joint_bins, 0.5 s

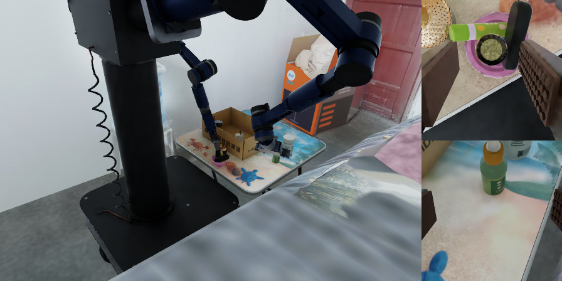R joints -55 64 -83 -30 40 113, 428 -222 98, 66 34 -67, 45 -89 -1, 73. L joints 32 104 -54 134 -53 117, 295 -10 93, 23 -14 -96, -50 -87 1, 40. Camera -423 -823 786, 55 65 -53, 76 -65 0

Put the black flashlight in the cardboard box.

128 128 128 128 128 128 255 133 143 158 124 137 140 42
